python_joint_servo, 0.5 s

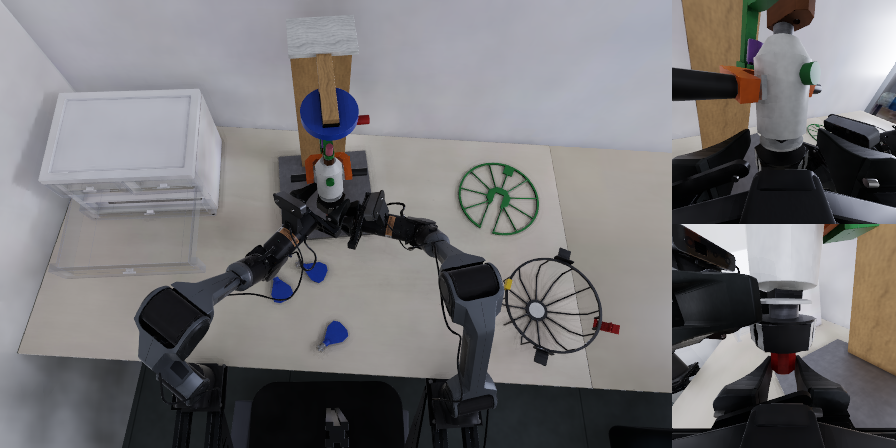R joints 8 124 -67 -71 -68 50, 398 8 150, 23 96 -14, 94 -25 -24, 28. L joints -36 103 -48 5 -46 -16, 412 18 222, 81 -58 -9, -55 -80 24, 87. Camera -6 -3 1088, 37 0 -93, 6 -100 2
right.servo_j([0.143, 2.159, -1.171, -1.235, -1.184, 0.864])
right.gripper.move(0.028)
left.servo_j([-0.627, 1.804, -0.830, 0.087, -0.804, -0.287])
left.gripper.move(0.087)

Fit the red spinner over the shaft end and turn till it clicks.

right.gripper.move(0.000)
left.servo_j([-0.921, 1.833, -0.955, -0.977, -0.760, 0.510])
